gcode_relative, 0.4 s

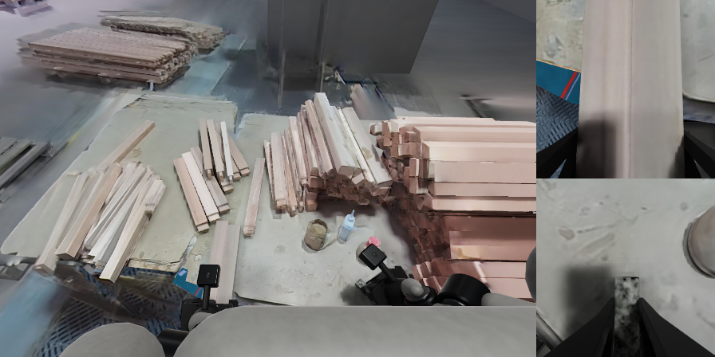R 326 -189 27, 42 31 -85, 62 -79 2, 19. L 280 180 25, 56 -2 -83, -3 -100 0, 71. Base. Camera 62 61 681, 70 0 -71, 0 -100 1

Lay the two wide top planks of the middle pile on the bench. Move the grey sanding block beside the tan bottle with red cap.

T1 G91 G1 X-0.4 Y1.2 Z-7.0 A0.1 B-0.5 C0.2 S36.9
T2 G91 G1 X4.7 Y2.1 Z1.4 A0.8 B-0.9 C-0.1 S89.0
